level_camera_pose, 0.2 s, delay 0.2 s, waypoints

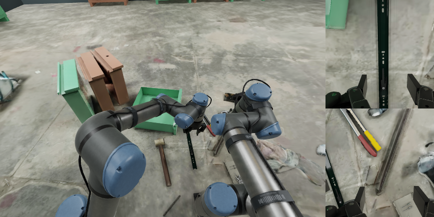R 366 649 477, 7 97 25, 96 0 -27, 68. L 175 792 507, 0 100 0, 100 0 5, 58. Camera 912, -1 74 68, 100 1 0
R591662369507597525596500473068 L544698377500600500600500505058

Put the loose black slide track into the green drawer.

L544712375500600500600500505057
